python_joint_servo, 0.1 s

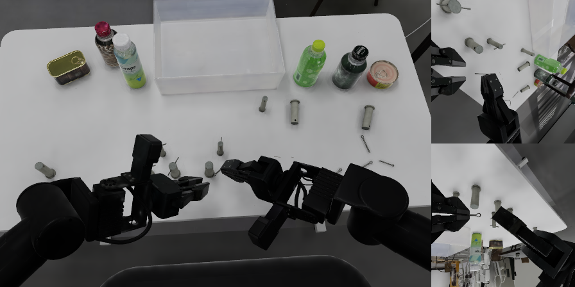R joints -24 -51 63 -108 40 -5 15, 380 -19 119, 41 77 -49, 38 35 86, 3. L joints -3 45 -33 -121 66 43 3, 340 45 115, 35 -73 -58, -59 -65 47, 18. Camera 143 11 846, 38 0 -93, 1 -100 0
right.servo_j([-0.423, -0.892, 1.092, -1.886, 0.699, -0.088, 0.255])
right.gripper.move(0.003)
left.servo_j([-0.054, 0.791, -0.569, -2.114, 1.158, 0.748, 0.050])
left.gripper.move(0.018)

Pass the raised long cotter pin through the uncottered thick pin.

right.servo_j([-0.433, -0.875, 1.099, -1.878, 0.723, -0.098, 0.243])
right.gripper.move(0.000)
left.servo_j([-0.044, 0.815, -0.570, -2.094, 1.140, 0.709, -0.040])
left.gripper.move(0.016)
